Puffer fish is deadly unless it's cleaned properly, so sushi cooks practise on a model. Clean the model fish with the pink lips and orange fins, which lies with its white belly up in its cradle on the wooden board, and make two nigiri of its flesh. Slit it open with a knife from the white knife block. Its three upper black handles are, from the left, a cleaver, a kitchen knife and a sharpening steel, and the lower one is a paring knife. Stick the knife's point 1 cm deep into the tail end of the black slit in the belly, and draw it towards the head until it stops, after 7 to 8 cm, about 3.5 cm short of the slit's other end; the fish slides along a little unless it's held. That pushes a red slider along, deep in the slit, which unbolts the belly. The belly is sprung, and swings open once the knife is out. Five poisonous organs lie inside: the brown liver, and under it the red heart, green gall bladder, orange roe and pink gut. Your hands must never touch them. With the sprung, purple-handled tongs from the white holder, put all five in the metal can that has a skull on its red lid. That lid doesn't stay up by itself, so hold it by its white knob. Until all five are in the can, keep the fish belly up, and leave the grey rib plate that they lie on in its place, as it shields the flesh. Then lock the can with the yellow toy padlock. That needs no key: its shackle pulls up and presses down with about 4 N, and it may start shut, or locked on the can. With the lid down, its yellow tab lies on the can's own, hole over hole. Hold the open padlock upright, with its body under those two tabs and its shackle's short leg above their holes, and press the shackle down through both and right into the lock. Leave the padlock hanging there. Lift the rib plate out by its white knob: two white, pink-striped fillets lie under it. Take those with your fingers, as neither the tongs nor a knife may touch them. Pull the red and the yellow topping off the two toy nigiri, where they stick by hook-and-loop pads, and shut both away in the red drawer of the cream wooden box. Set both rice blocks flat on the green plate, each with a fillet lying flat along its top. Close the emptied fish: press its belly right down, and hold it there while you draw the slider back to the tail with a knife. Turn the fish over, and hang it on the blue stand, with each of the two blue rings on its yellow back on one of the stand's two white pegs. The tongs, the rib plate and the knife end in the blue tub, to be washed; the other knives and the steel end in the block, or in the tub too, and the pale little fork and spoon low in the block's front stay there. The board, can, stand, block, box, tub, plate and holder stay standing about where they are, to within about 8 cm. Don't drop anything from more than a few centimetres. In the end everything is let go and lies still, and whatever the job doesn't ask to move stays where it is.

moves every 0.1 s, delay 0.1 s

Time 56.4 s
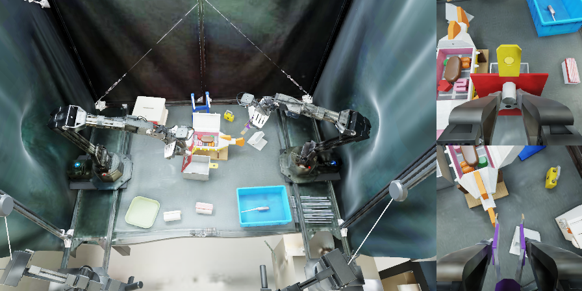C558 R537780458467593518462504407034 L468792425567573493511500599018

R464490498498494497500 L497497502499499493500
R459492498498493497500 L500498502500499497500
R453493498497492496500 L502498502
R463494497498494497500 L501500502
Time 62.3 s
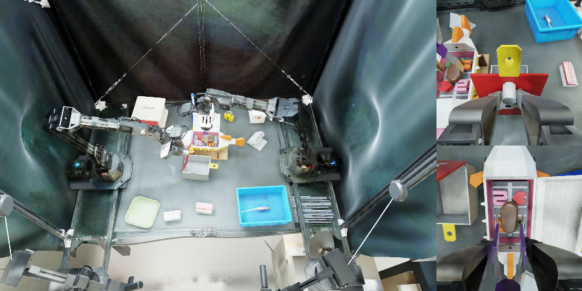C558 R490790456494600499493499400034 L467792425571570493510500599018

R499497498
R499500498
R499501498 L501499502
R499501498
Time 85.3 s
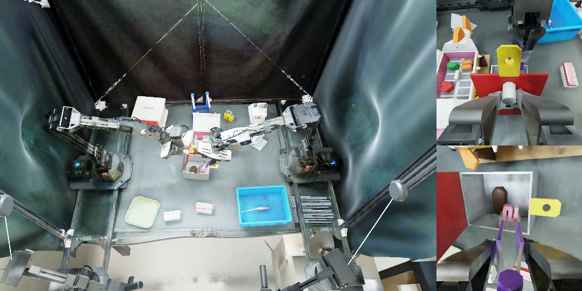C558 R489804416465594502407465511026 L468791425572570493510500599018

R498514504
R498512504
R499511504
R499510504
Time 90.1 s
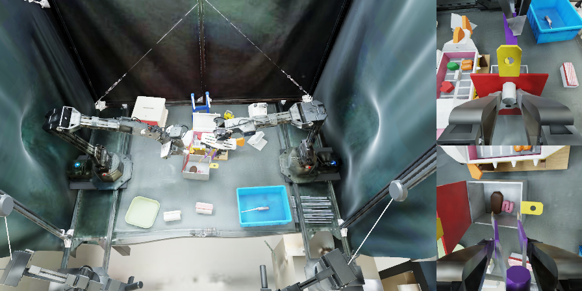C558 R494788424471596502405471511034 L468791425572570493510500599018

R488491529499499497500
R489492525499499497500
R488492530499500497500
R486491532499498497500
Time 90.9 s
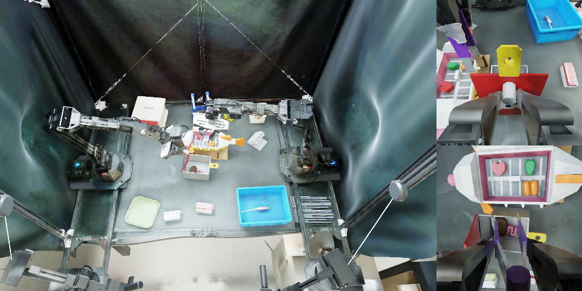C558 R489785443482598500402482508034 L468791425572570493510500599018

R489491529499500497500
R487491531499499496500
R489491526
R490493526500499498500
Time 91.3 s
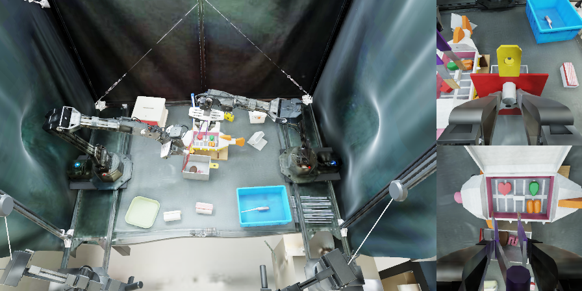C558 R485784455488599499401488508034 L468791425572570493510500599018

R490493522500499498500
R491494521500498498500
R492494519500499498500
R494497513500499499500
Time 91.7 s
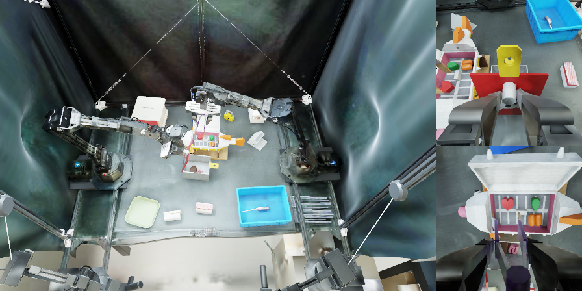C558 R483784461492600499401492507034 L468791425572570493510500599018

R495500506500499499500
R495501502500499499500
R495500502
R496500501500499500500
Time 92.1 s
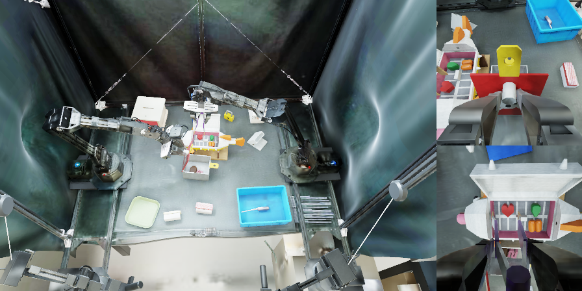C558 R482787462496600498400496507034 L468791425572570493510500599018

R496499502
R496499502500499500500
R495498502
R496496502
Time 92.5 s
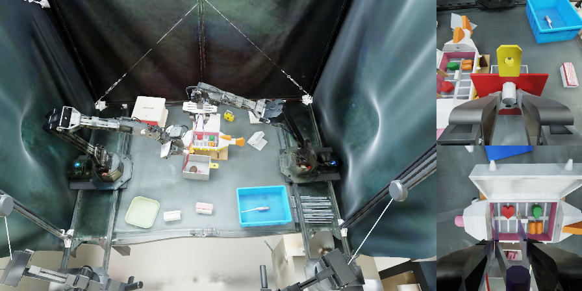C558 R482789462498600497400498507034 L468791425572570493510500599018

R497494502
R497494501
R498493501
R498493502
R498493502
R498493502
R498493501
R498493502
R498493501
R498493502
R498493502
R497493501
R498493502
R498493501
R498493501
R498493502
R498493501
R498493501
R498493501
R498493500
R498493501
R498493501
R498493502
R498493501
R497495501501500500500
R497498502501500498500
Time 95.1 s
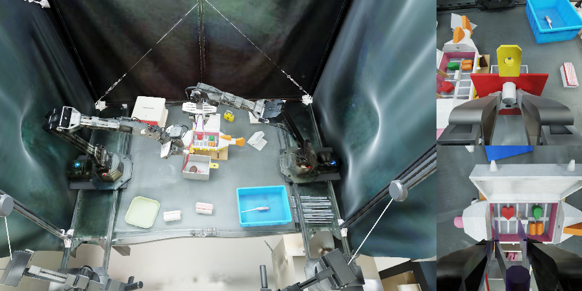C558 R481790463498600498400499507034 L468791425572570493510500599018

R497499501500500496500
R497498500500499497500
R497497499
R496499499500499500500
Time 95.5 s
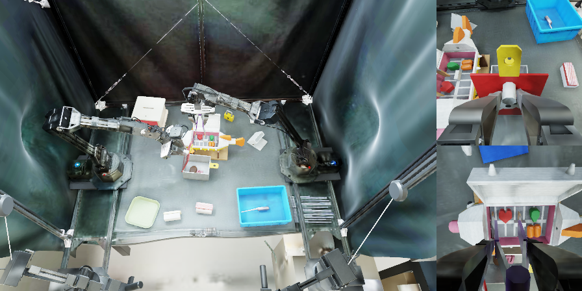C558 R482792464505600497400505507034 L468791425572570493510500599018

R496498499
R497497498
R497497498
R497498498
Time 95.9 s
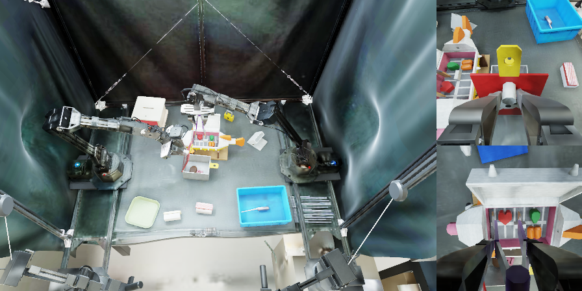C558 R481793464505600497400505507034 L468791425572570493510500599018

R498500498
R500499498
R499499498
R499499498
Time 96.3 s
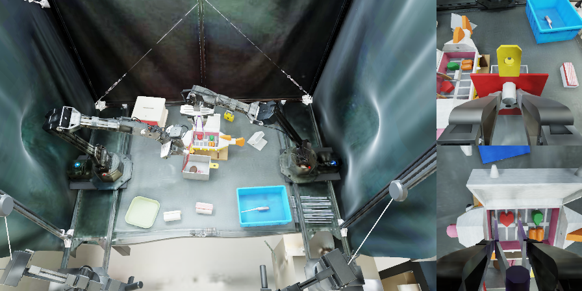C558 R481795464505600497400505507034 L468791425572570493510500599018

R500499497
R500500500500500500500
R500500500
R500500500
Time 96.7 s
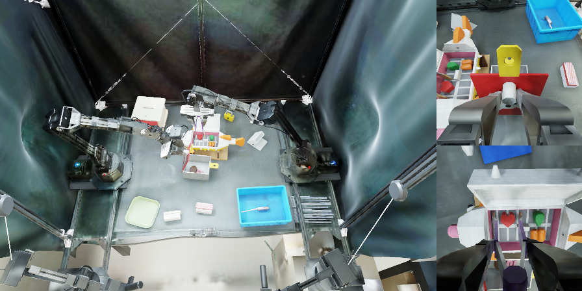C558 R481795464505600497400505507034 L468791425572570493510500599018

R500499500
R499497499
R499497500
R499496499
R499497499
R499498499
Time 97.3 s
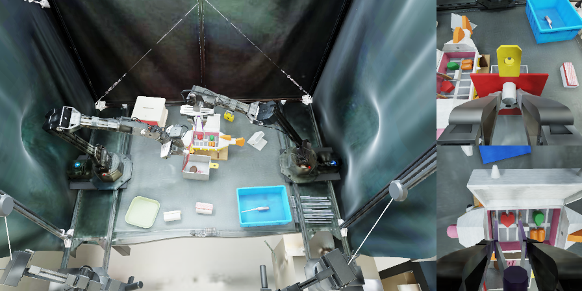C558 R481795464505600497400505507034 L468791425572570493510500599018

R499497499500500501481
R499498499500500501481
R499497499500500501487
R499498499500500500490
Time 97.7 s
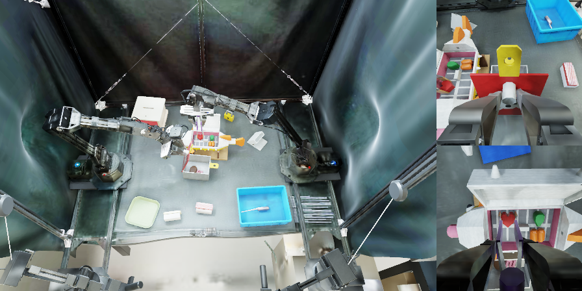C558 R481795464505600497400505507025 L468791425572570493510500599018

R499497499500499501490
R499497499500499501490
R499485500
R500474499
R504463495501500507490
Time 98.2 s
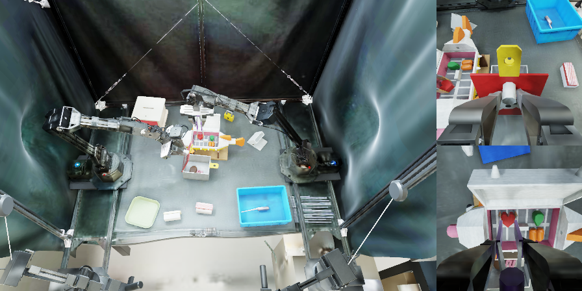C558 R481793464506600497400506507025 L468791425572570493510500599018

R507458491502500512490
R512465479502500516490
R516477467501500516490
R512487469500499512490
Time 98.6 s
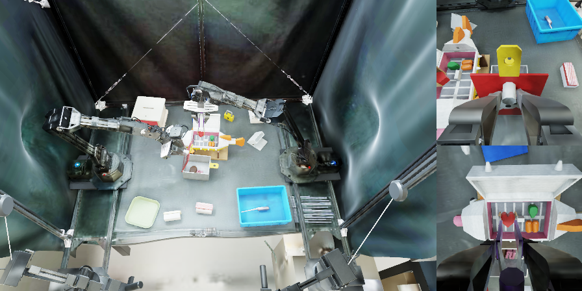C558 R485785458493600499401493509025 L468791425572570493510500599018

R512493465500499510490
R513497463501500510490
R511496469501500509490
R511496466501499510490
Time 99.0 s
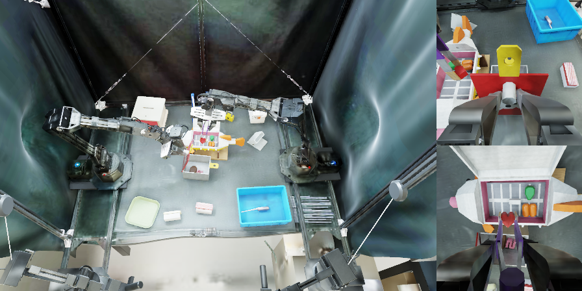C558 R489786449485599500402485509025 L468791425572570493510500599018

R513499465501500510490
R510497470501499509490
R511498468500499509490
R514500466500500510490
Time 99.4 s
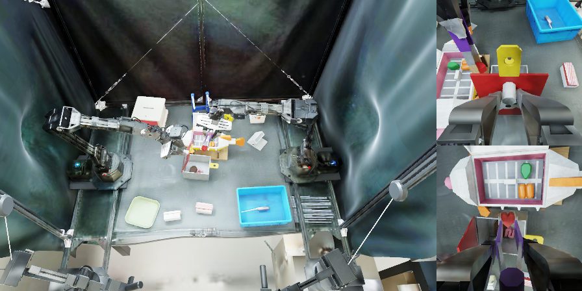C558 R493787439476597501403476511025 L468791425572570493510500599018

R512499470501499508490
R506507473501498508490
R502517476501499507490
R495524484500499505490
